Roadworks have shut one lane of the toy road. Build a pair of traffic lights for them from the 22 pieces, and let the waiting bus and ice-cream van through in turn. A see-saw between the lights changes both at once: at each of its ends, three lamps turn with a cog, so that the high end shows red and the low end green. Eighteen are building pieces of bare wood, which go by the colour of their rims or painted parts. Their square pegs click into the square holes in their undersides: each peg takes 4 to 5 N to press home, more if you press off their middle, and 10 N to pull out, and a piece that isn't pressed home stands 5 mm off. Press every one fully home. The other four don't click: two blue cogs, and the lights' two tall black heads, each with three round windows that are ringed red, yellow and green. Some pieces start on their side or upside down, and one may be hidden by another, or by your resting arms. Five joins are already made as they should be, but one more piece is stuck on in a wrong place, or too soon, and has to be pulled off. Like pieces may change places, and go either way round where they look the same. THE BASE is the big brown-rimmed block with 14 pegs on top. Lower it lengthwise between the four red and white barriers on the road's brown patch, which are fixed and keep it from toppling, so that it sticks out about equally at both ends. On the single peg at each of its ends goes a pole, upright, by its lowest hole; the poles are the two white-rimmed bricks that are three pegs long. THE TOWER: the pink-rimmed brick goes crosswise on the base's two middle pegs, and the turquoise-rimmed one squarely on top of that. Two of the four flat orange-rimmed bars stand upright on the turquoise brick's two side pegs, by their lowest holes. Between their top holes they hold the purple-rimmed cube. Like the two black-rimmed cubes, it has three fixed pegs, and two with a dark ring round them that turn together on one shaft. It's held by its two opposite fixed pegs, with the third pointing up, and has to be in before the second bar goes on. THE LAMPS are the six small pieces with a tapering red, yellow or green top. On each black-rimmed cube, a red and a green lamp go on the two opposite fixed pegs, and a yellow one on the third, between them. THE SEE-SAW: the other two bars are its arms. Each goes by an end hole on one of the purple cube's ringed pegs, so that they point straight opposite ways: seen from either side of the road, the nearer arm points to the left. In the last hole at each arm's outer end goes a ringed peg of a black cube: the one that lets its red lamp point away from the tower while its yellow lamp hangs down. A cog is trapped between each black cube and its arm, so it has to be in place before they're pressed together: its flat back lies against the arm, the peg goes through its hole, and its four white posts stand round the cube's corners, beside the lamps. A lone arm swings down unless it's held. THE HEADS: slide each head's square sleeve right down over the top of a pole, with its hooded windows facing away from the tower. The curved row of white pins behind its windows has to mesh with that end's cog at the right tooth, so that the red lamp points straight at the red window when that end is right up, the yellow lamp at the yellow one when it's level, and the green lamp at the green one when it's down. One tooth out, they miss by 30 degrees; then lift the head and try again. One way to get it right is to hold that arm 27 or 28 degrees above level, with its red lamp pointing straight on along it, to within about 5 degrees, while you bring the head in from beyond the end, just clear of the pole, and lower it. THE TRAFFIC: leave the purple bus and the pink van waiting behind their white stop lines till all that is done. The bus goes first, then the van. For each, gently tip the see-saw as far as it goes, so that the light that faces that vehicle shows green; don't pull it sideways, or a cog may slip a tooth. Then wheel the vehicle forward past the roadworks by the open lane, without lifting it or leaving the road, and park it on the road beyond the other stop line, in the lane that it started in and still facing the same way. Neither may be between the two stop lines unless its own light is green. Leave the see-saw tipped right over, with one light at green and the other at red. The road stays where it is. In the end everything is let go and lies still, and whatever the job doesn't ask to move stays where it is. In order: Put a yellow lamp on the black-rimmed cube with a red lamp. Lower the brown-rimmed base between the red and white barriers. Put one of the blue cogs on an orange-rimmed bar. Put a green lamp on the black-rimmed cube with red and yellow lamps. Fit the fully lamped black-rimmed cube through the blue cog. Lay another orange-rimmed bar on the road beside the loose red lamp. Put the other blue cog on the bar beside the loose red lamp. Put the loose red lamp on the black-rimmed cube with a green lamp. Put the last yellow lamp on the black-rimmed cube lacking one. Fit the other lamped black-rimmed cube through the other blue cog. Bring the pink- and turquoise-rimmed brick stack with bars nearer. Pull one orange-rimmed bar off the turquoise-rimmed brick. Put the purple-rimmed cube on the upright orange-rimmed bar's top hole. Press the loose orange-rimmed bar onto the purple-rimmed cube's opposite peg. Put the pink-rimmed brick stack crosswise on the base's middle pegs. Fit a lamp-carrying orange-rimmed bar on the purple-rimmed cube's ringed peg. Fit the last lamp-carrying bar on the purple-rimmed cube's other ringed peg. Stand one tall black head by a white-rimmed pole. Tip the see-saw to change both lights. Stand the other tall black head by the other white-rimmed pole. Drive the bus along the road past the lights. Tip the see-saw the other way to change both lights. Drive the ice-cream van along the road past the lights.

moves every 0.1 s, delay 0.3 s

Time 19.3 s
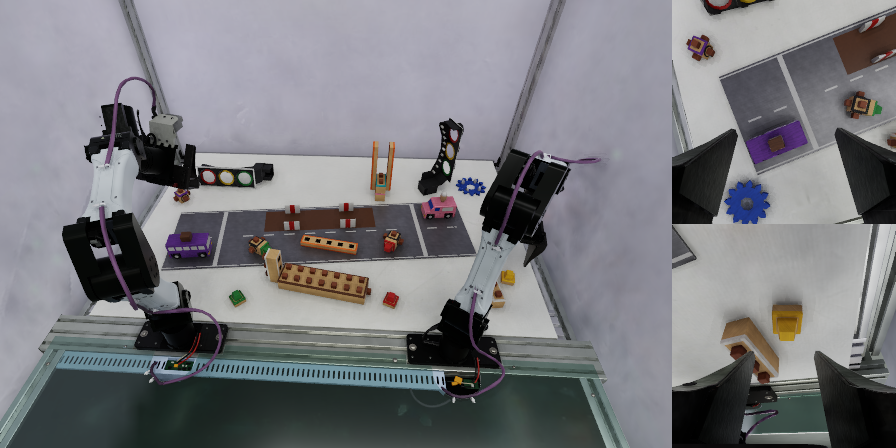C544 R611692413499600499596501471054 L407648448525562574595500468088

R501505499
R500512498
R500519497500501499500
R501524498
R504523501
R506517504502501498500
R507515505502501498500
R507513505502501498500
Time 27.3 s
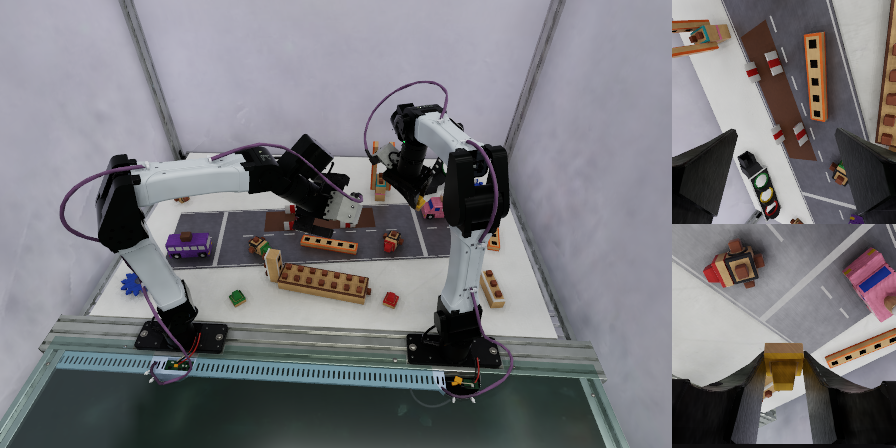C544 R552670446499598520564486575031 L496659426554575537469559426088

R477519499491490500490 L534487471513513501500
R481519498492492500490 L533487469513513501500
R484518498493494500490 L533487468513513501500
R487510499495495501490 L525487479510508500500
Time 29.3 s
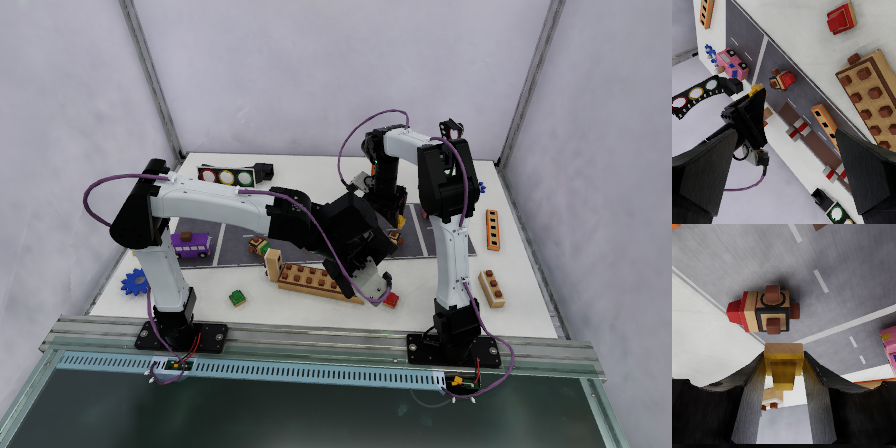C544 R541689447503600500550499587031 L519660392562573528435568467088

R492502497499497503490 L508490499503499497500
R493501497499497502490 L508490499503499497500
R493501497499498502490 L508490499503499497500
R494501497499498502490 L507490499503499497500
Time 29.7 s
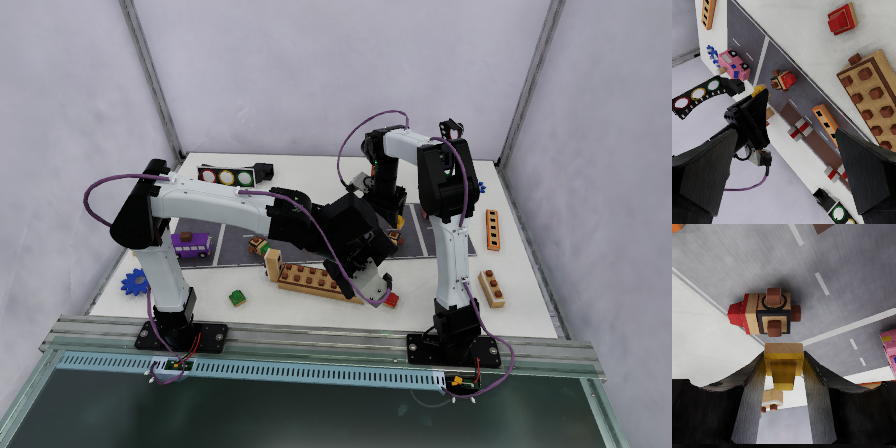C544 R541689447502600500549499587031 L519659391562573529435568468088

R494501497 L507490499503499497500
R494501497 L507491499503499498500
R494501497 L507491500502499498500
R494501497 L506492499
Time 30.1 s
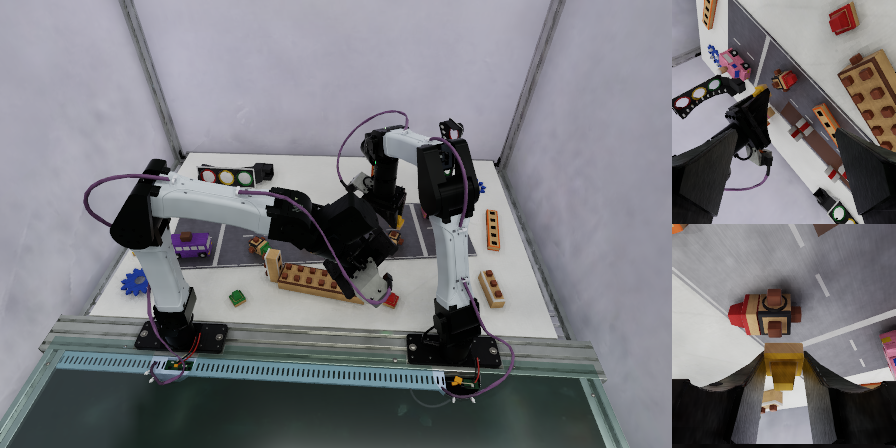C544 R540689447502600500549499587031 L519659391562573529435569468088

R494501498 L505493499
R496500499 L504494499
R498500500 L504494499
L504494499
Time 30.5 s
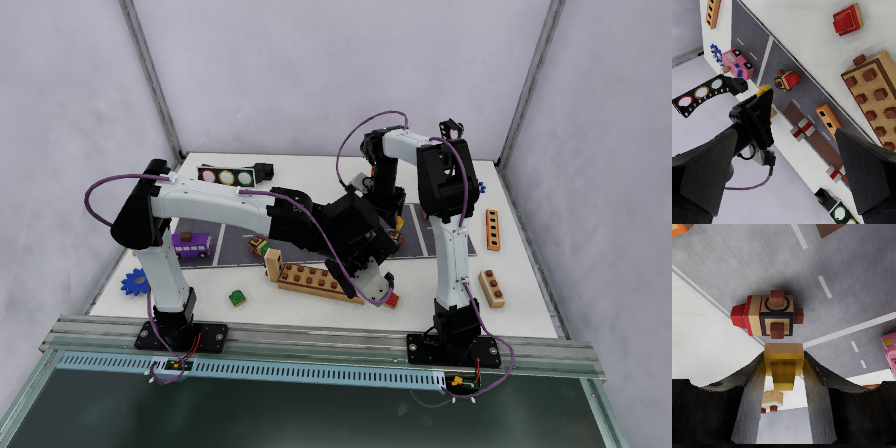C544 R540690446501600499548500588031 L520658391563572530436570468088

L504494499
L504494499
L504495499
L502497500
hold
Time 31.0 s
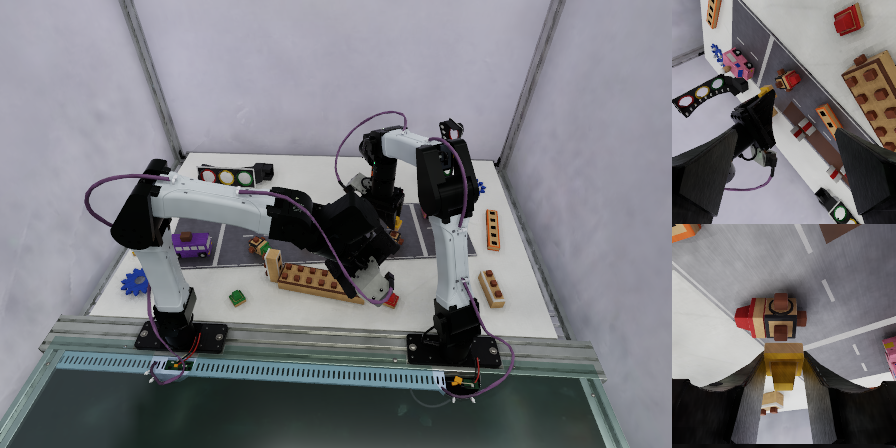C544 R539690446500600499547501588031 L520658391563571530436570468088

hold
hold
R500502500
R500504499
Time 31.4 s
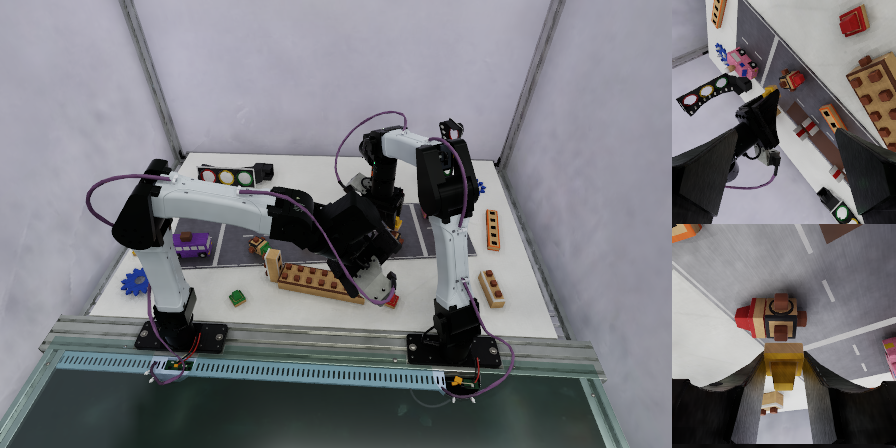C544 R539690446500600499547501588031 L521657391564571531437571469088

R500506499
R500507498500500499490
R500507498
R500507498
R500507498500501498490
R500506498
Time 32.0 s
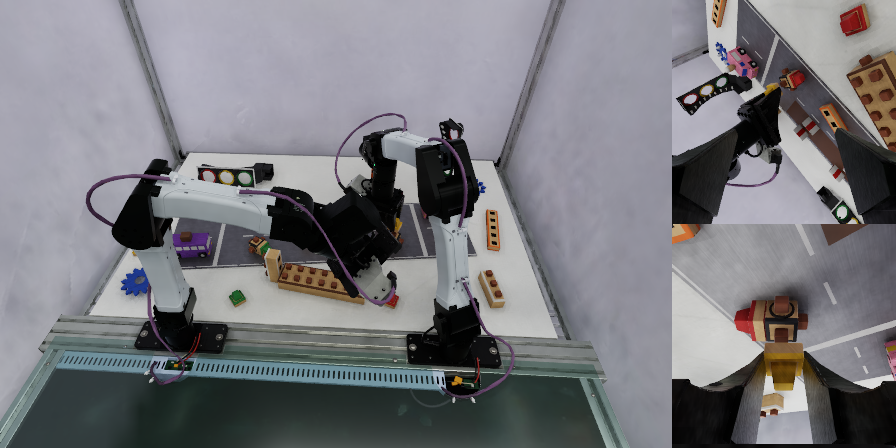C544 R539691446500600499547501588031 L521657391564571531437571469088

R500504499
R501503499
R502502499
R502502500
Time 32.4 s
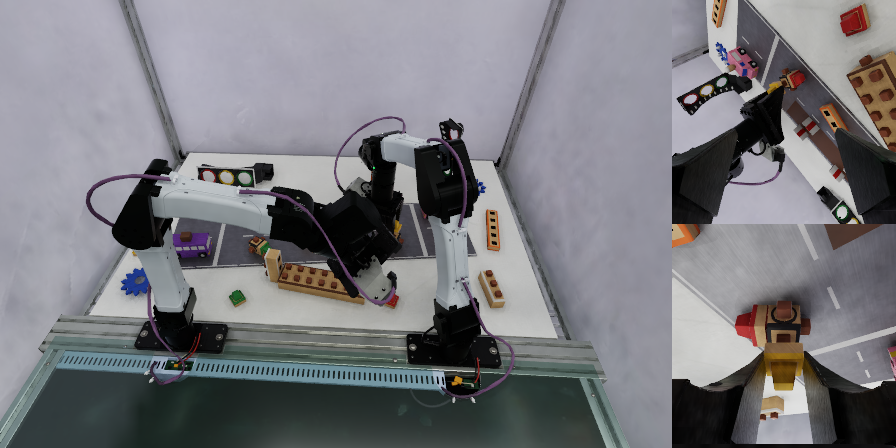C544 R539693445501600499547501588031 L521657391564570531437571469088

R502502499
R502502499
R502501499
R502501499
R502501499
R502501499
R502501499
R502501499
R502501499
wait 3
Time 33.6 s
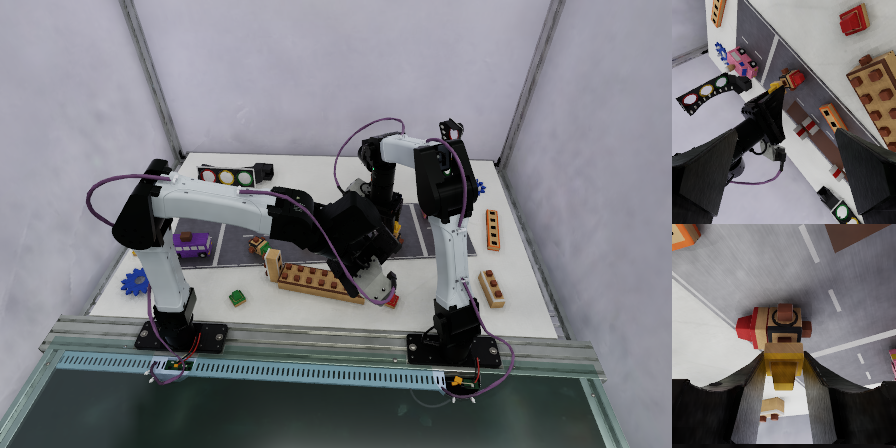C544 R538694445501600499547501588031 L521657391564571531437571469088

hold
hold
R502501500500501500490
R501502500
R501503500499500500490
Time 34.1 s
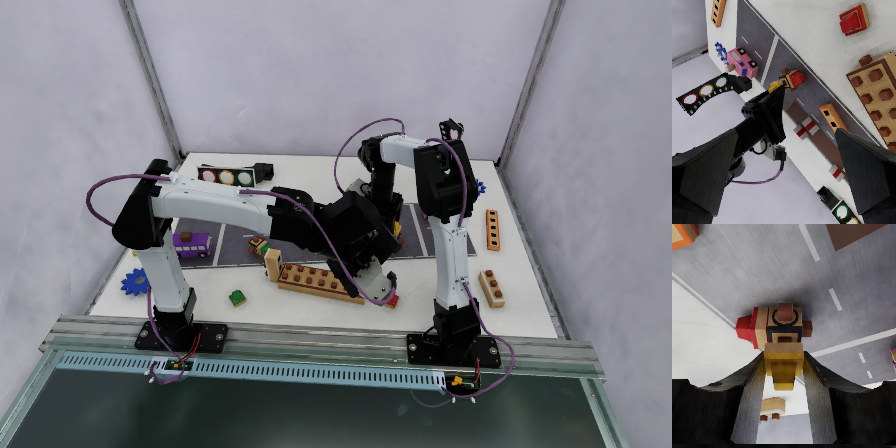C544 R539694445501600499548501588031 L521657391564571531437571469088

R501503501
R501504501
R500502502
R500502501
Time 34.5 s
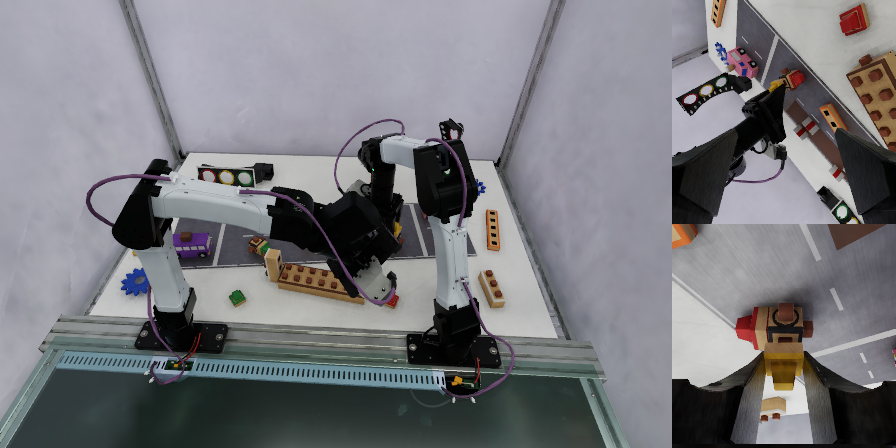C544 R539694445502600498548501588031 L521657391564571531437571469088

hold
hold
hold
hold
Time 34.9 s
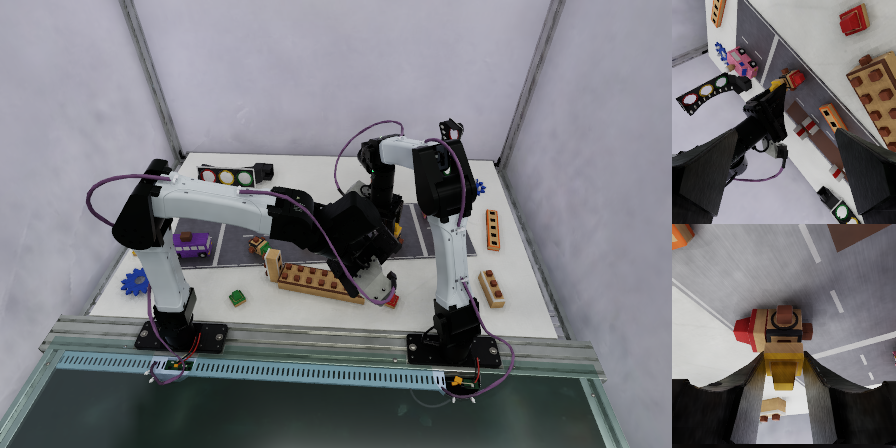C544 R539695445502600498548501588031 L521657391564571531437571469088

R499506500498500501490
R498512499
R498517498497500502490
R498518497
R497518497497500502490
R497516497497500502490
R497519496497500502490
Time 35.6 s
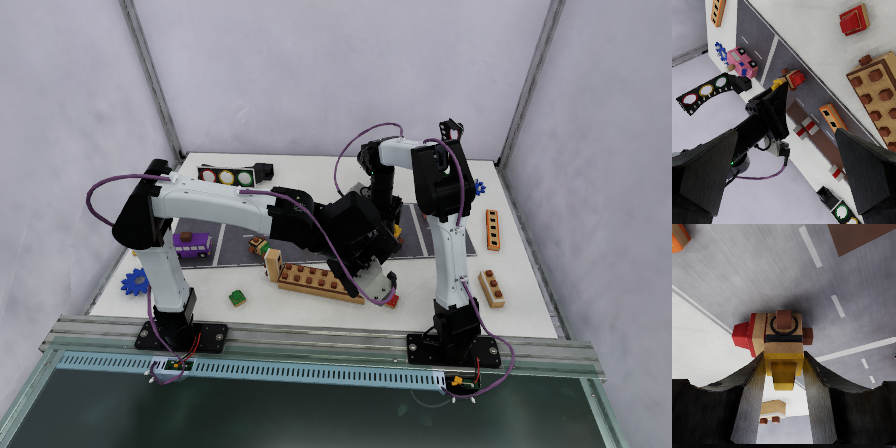C544 R539697445502600497548501588031 L521657391564571531437571469088

R496522496497500502490
R496525495496500502490
R495527495496500503490
R495528494495500503490
R495528495495500503490
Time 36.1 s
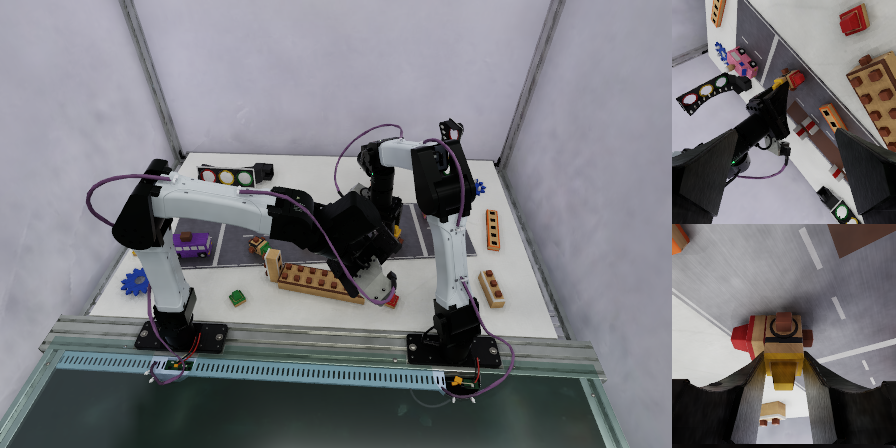C544 R539697445503600498548501588031 L521657391564571531437571469088

R496528495495500503490
R496528495495500503490
R495528495495500503490
R495528495495500503490
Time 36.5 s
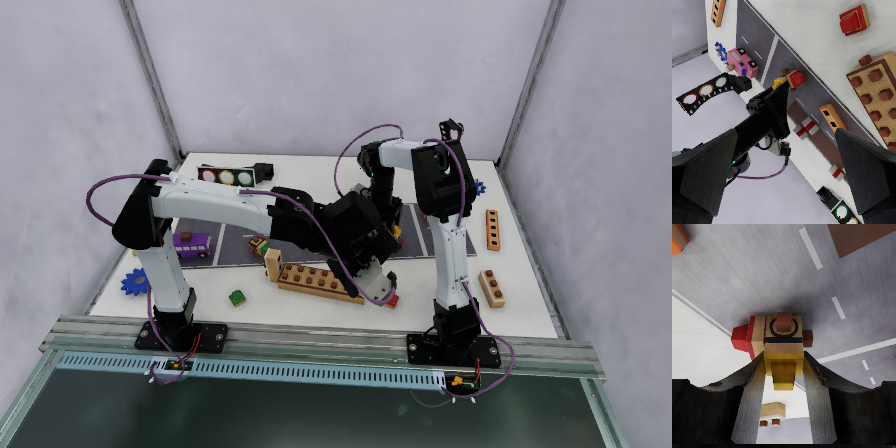C544 R539697445502600498548500588031 L521657391564571531437571469088

R496528495495500503490
R496528495495500502490
R496528495495500503490
R496528495495500503490
R496528495495500502490
R496523496496500502490
R497518497497500502490
R498513498498500501490
R499509499499500500490
R500504500500500500490
R500499500501500500490
R500499500501500500518
R500500500501500500518
R499500500501500500517
R499498501
R499498501
R499498501
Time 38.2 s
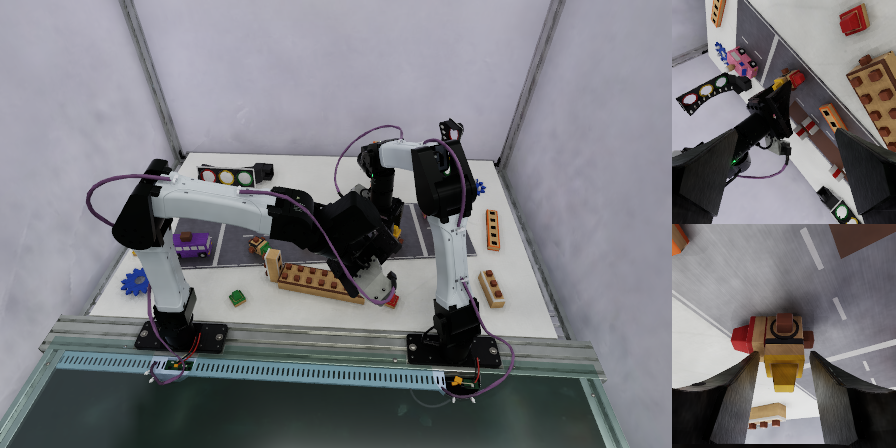C544 R539698445502600499548500588047 L521657391564571531437571469088

R499498501
R499498501
R499498501
R499498501
R499498501
R499498501
R499498501
R499498501
R499498501
R499498501
R499498501
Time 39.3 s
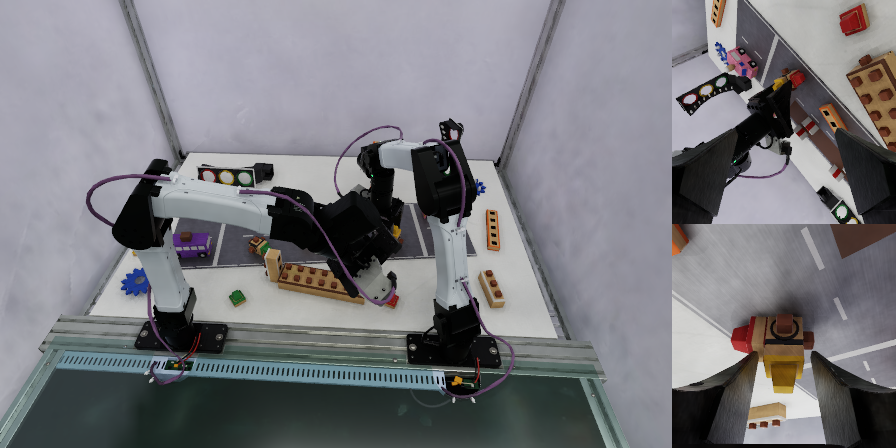C544 R539698445503600499548500588048 L521657391564571531437571469088

R499498501
R499498501
R499498501
R499498501
R499498501
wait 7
R501494500 L499500502498499500500
R500489500 L498499504495499499500
R500478501499500501500 L494503509488497498500
R500467502 L491506514482495497500
R502458501 L487512519477493495500
R506455498498501501500 L484516518475492494500
R520460492497505500506 L481520513473493493500
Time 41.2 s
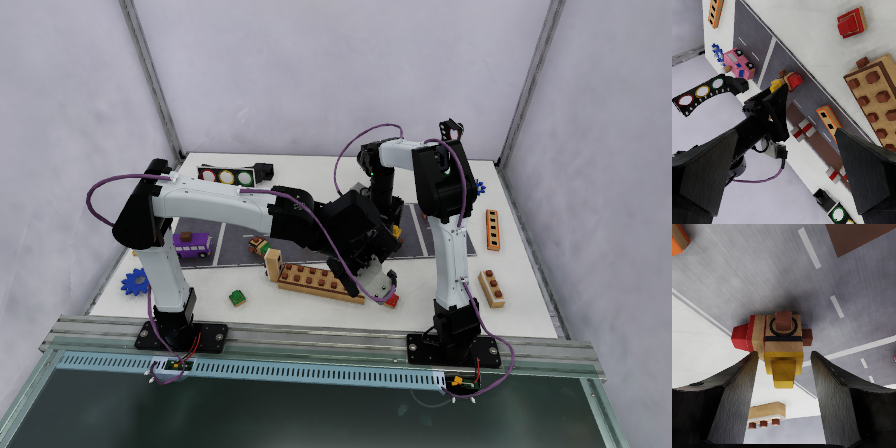C544 R538696446502600500548499588048 L521658392563572529437570465088

R532465488496509500506 L482522509472494492500
R530478488495508500505 L489515502478497493500
R536483487496511500500 L492511499481498492500
R537487487497511500500 L493509497482499492500
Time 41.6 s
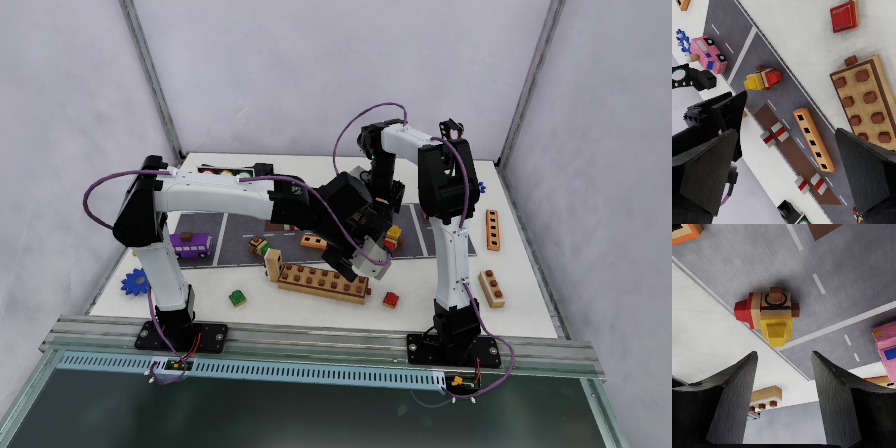C544 R538685447501600503548497588049 L517662400563575522443563447088

R542488486497513500500 L490511499481498492500
R548490480496515500500 L487511503481496492500
R549493476495516500500 L488510501481496491500
R547496473495516500500 L488510499481497491500
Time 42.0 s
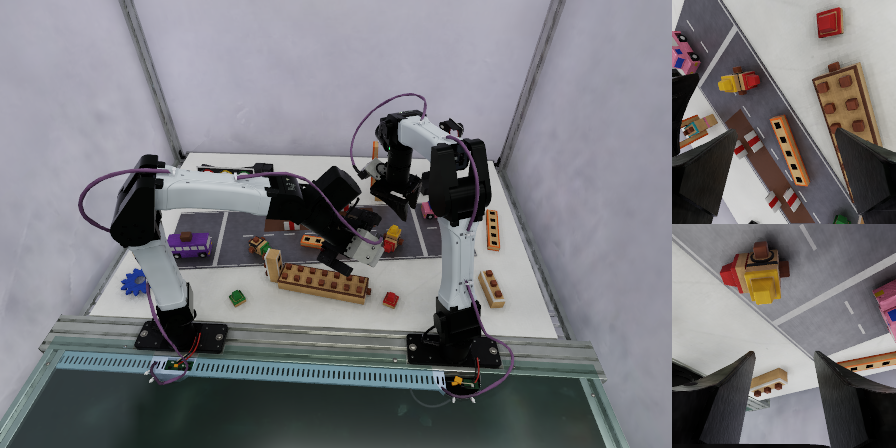C544 R547679445502600502556497583053 L514667403565576511449554433088

R532499478495511500500 L492505496485499492500
R531500477495511501500 L492504496485499492500
R531501475495512501500 L491505495484499491500
R538502469495515501500 L487508497482498491500
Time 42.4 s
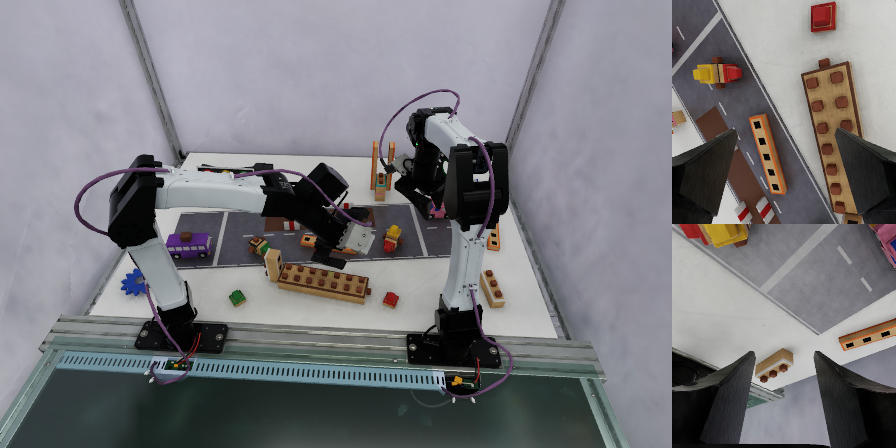C544 R563674440502600503570496572053 L510673407567574503457542420088

R531501475495513501500 L489505497486498492500
R528502473496513501500 L490504495486499491500
R527505471496513501500 L490503493485499490500
R532508464495516502500 L486506494483498490500
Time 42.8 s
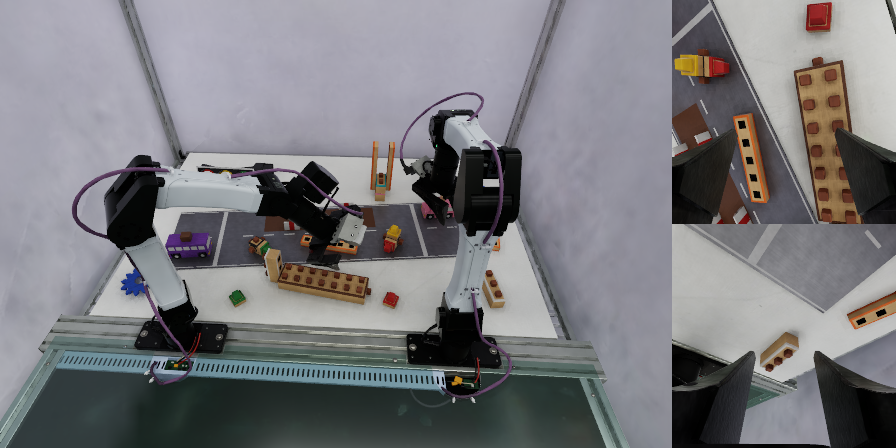C544 R573673434503600502578497562053 L507676408570571497463533413088

R527506474497513501500 L489503494486499492500
R524507474498513501500 L489503492486500491500
R521511471498513501500 L488503490485500490500
R525514463497516502500 L483507491483499489500
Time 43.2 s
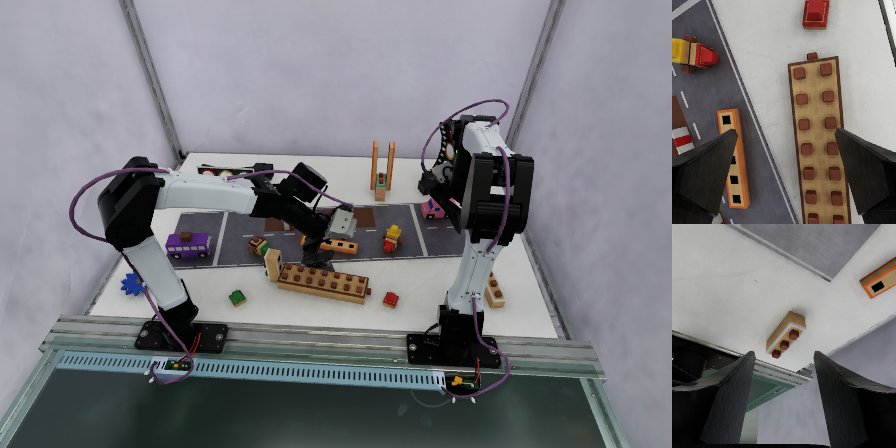C544 R582673425503600500586498551053 L503679410574567492469524408088

R521510473498514501500 L486504491486500491500
R518512474499514501500 L490504490488501491500
R516516472499514501500 L493504488489502491500
R518521463498516502500 L490509488488501491500
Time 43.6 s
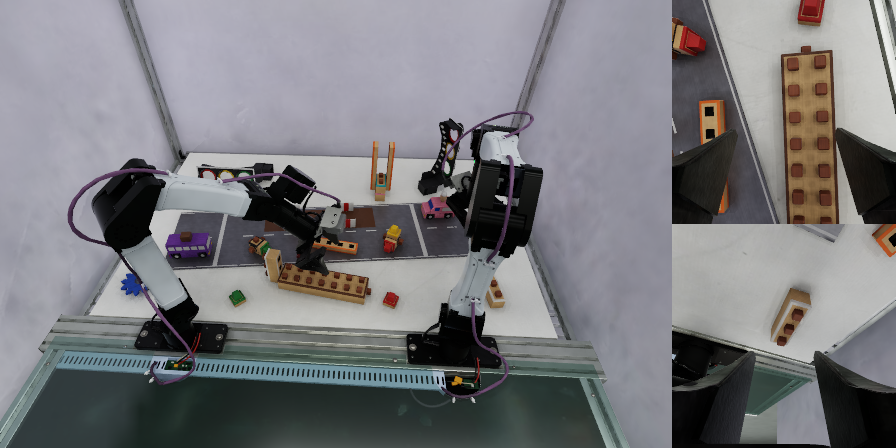C544 R589675415502600499592498538053 L499682410578562487474513404088

R518521462498518502500 L492511489489501492500
R514520469499515501500 L496509489492502493500
R509520475499512501500 L501507489494503494500
R508518479499510502500 L501508490495503495500
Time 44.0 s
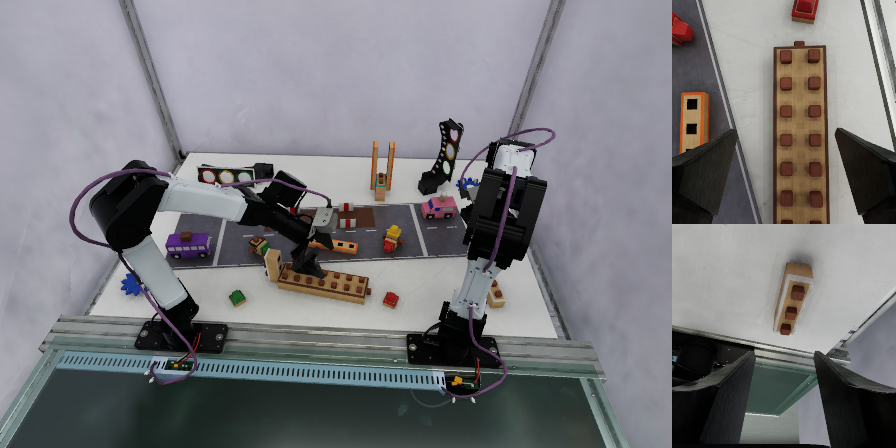C544 R593679406502600498597498524053 L496685409581557484477505403088

R506512487499507502500 L499509490495503497500
R505513491499505502500 L498510489496503498500
R502514494499503502500 L498509489496503498500
R501516492499503502500 L497509489496503498500
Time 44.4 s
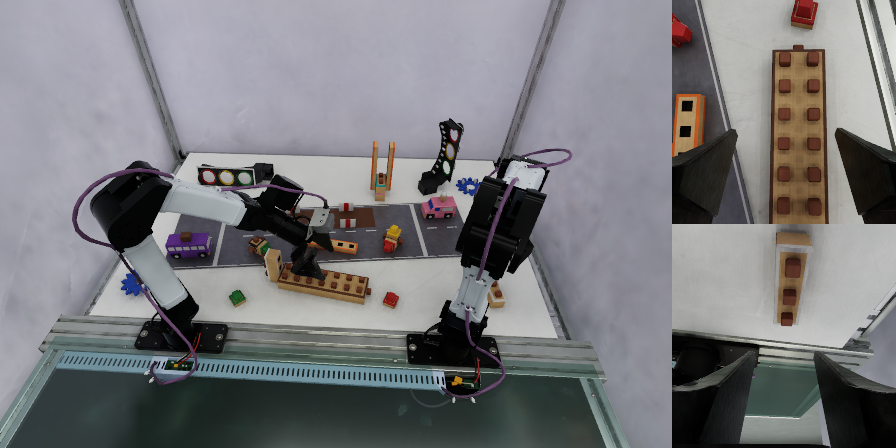C544 R596683397502600498599498511053 L497686409583553483478503403088

R501515492499503502500 L497510489496503499500
R502513494499503502500 L497510488496503499500
R502511495499503502500 L497509488496503499500
R502511496499502502500 L496508488496503500500
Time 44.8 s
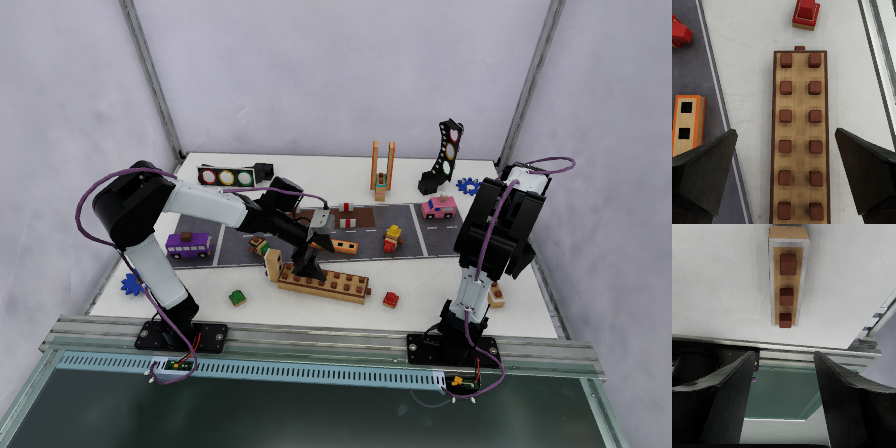C544 R597686395502600498600498508053 L498687409584552483478503402088

R501513496498502502500 L496508489496503500500
R500512497498501502500 L495508489496503500500
R500509497498501502500 L495507489496503500500
R500507497498501502500 L496507489496503500500
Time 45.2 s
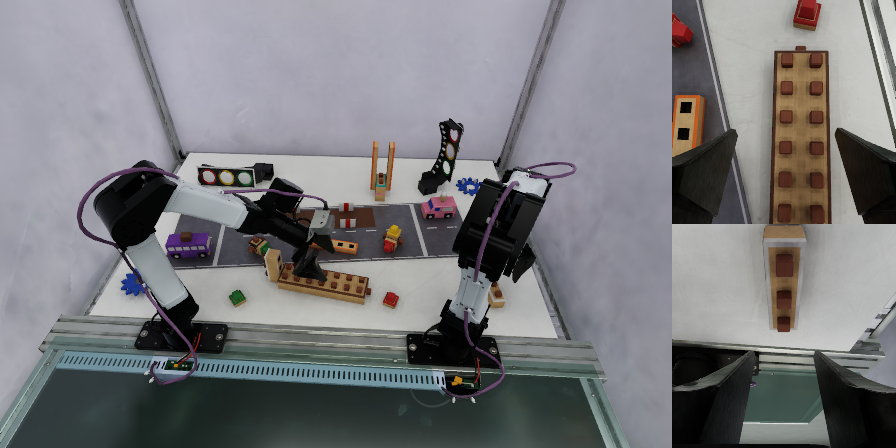C544 R597688395503600499600498507053 L498687410584551483479503402088

R500507497498501503500 L496507489496503500500
R499507496498501503500 L495507489496503500500
R499506496497501503500 L496507489496503500500
R499506495497501503500 L496507489496503500500
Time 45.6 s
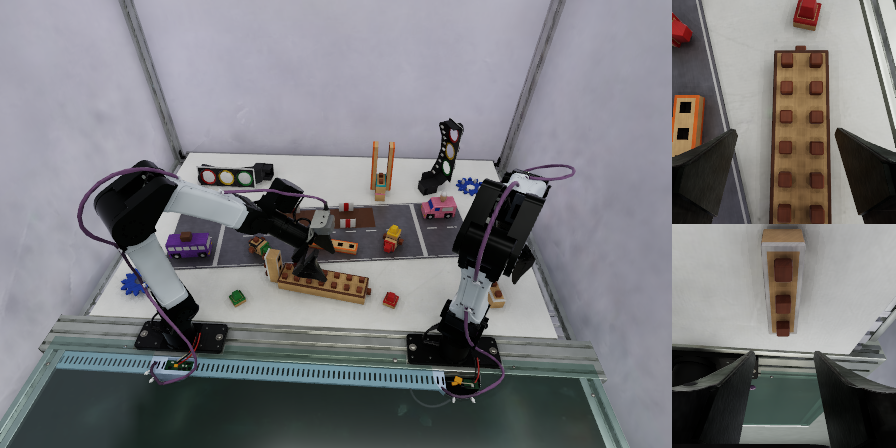C544 R597689395503600500600497507053 L498687410584551483479503402088

R499506495497501503500 L496507489496503500500
R499506495497501503500 L496507489496503500500
R499506495497501503500 L496506489497503500500
R499506495497501503500 L496506490497503500500
R499506496497501503500 L497504492498503499500
R498505497498501503500 L498502494498503499500
R498504498 L498502494
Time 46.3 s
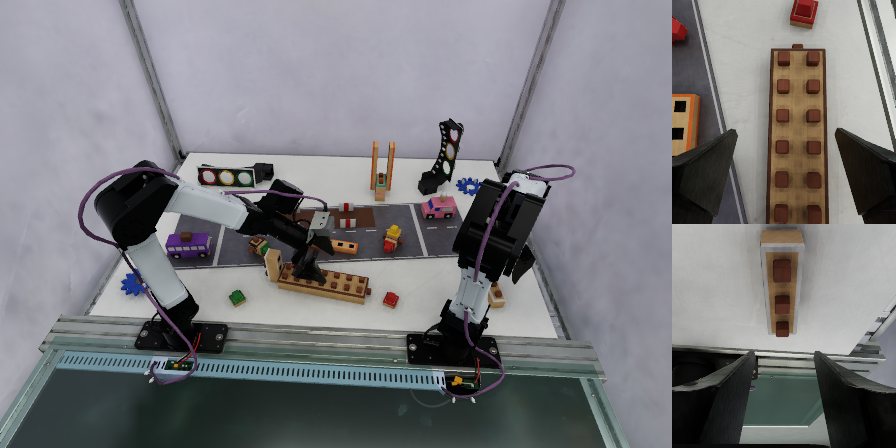C544 R597689395503600500600497506053 L497688409584552482478502402088

R498502499 L498502495
R499502499 L498502495
L498502496
L498502496
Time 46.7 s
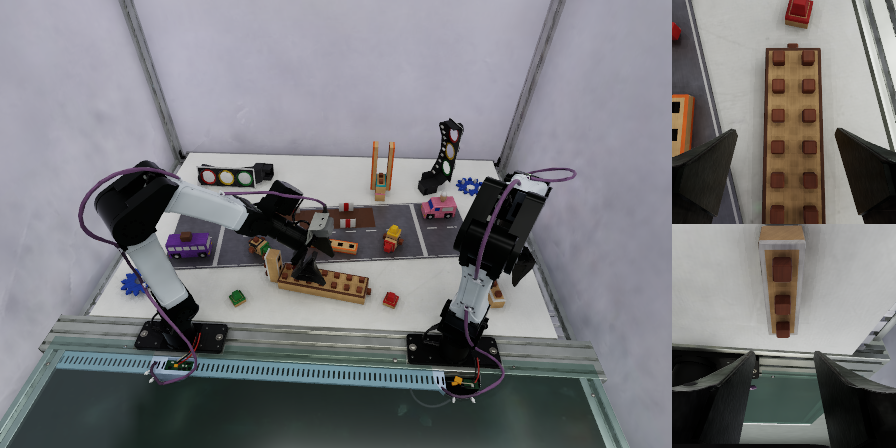C544 R597690394502600498600498505053 L497689408584551481477501403088

R498501500 L498502496
R498501500 L498502496
L498502496
L498503496
L498503497
L499502498
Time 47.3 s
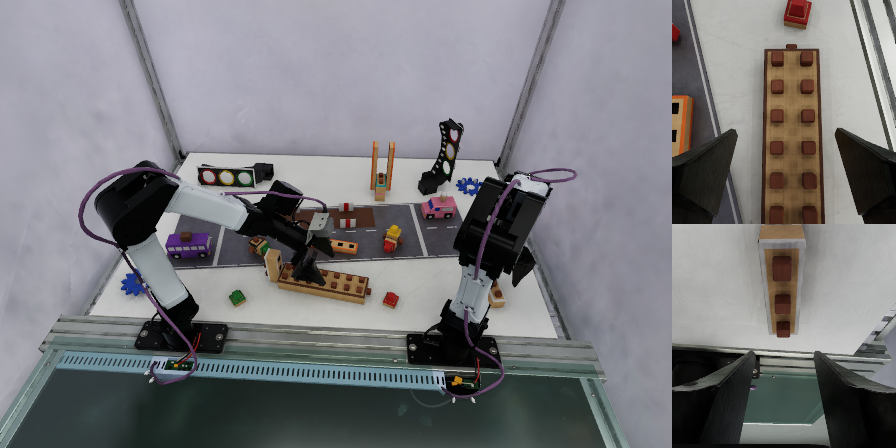C544 R597690394501600498600499505053 L497689408584551480477500403088

hold
hold
hold
R500503500 L500503499
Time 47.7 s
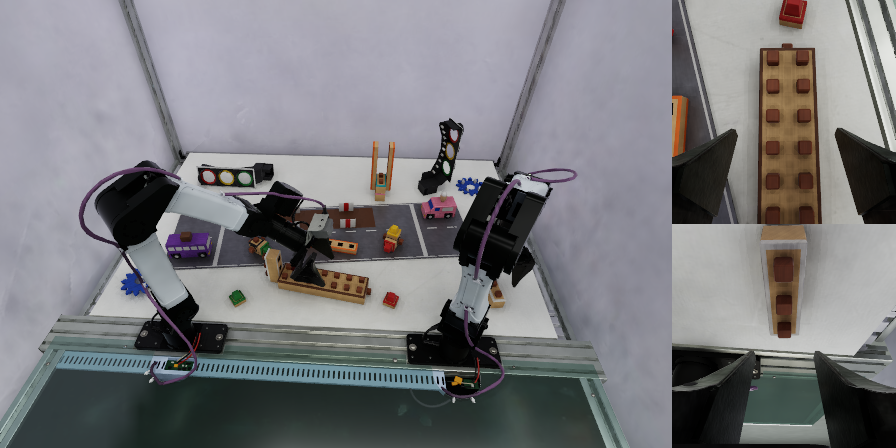C544 R597690394501600498600499505053 L497689407584550479476499403088

R500506499 L501506499
R501513499 L504511498
R502518499 L507515497
R503521500 L511517497
R503520502 L512516497
R504513504502499499500 L510510500502498499500
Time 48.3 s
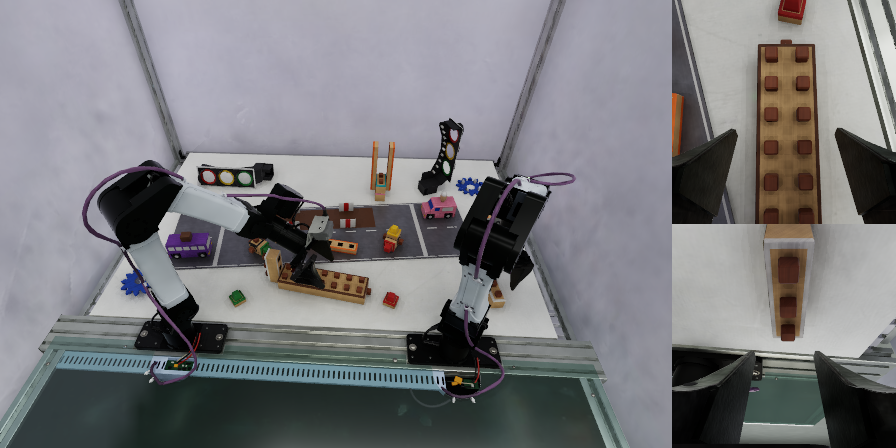C544 R596693393499600497600501504053 L497691406583551478476498403088

R505511506503499498500 L510508503503497499500
R505510505503499498500 L509506504503497499500
R504510504 L509507505503497499500
R503509503 L507508504502496500500
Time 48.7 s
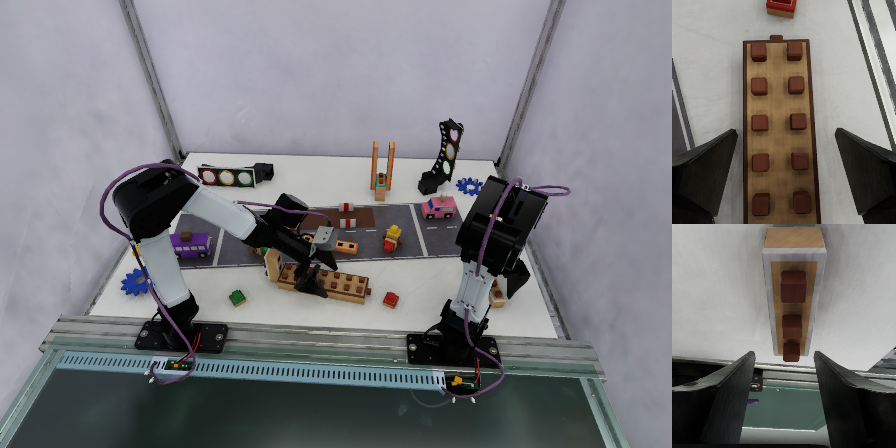C544 R596699392498600496600502504053 L499697404583551476473498404088

R503508504 L507507504502496500500
R503509504 L507507503502497500500
R503506504 L506505504502497500500
R503505504 L505505504502497500500
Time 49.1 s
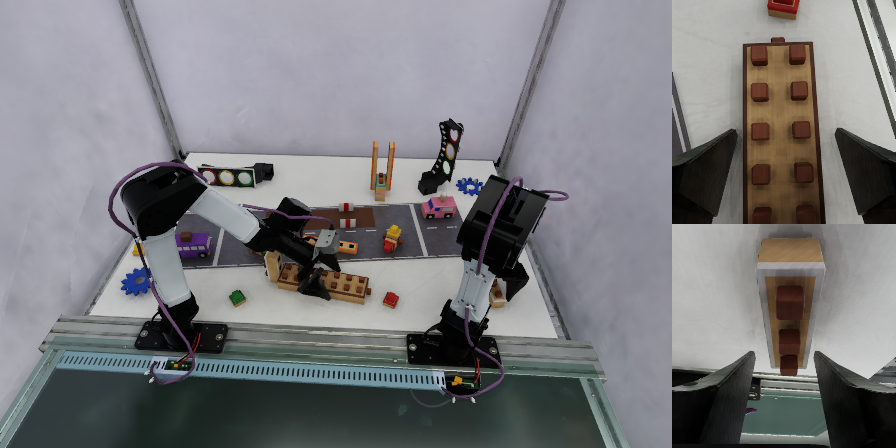C544 R596702392499600497600501504053 L501699404583550476473499404088

R503504504 L505504504502496500500
R502503503 L504503503501497501500
R502502502 L503503503501497501500
R502501502 L502501504501497501500
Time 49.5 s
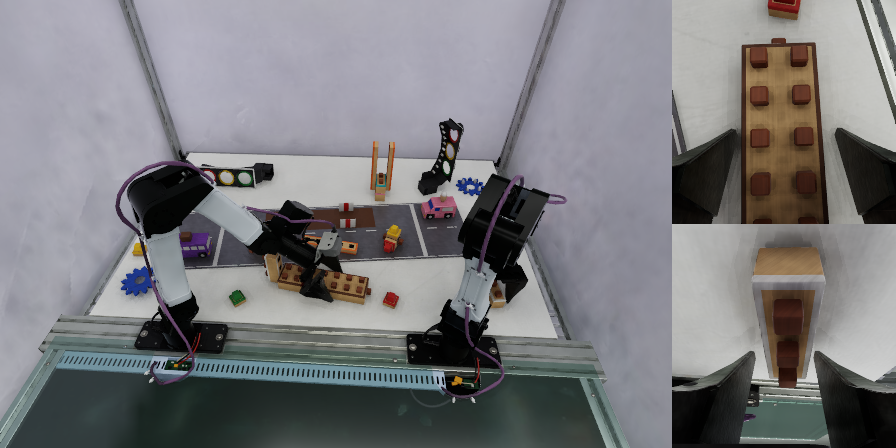C544 R597704392499600497600501504053 L502701404583550476473499404088

R502500502 L502500504502497501500
R501500502 L502500504502497501500
L502500504502497501500
L502500504502497501500
